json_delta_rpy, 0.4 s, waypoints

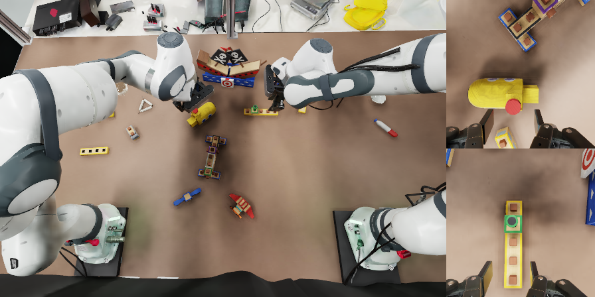R 504 -171 87, 0 26 -97, 100 -2 0, 50. L 460 164 150, -1 0 -100, -66 75 1, 55. Camera 10 0 946, 31 4 -95, 1 -100 -4

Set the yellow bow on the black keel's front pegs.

{"left": {"position": {"x": 1.9, "y": -2.0, "z": -71.2}, "rotation": {"roll": 0.0, "pitch": -0.6, "yaw": -0.5}}}
